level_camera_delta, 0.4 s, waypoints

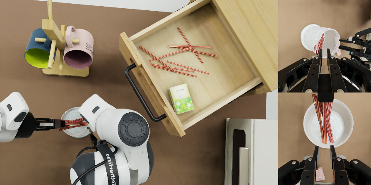R -73 904 -14, -34 94 1, -1 -1 100, 23. L -167 883 -14, 61 80 -1, 80 -61 1, 13. Camera 1010, 9 99 10, 100 -9 0

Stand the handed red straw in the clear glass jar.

R499508499500500500501 L500500500502500498501
